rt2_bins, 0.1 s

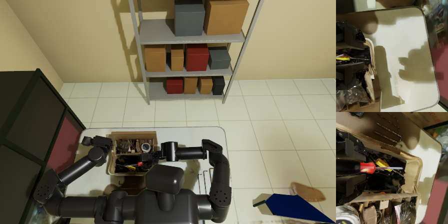R 337 194 92, 2 66 -75, 97 18 18, 32. L 340 413 234, 2 21 -98, 99 -16 -1, 32. Camera -112 -24 1392, 57 2 -82, 0 -100 -2

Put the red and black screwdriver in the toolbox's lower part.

0 128 128 126 128 128 128 255 128 128 128 128 128 128 155
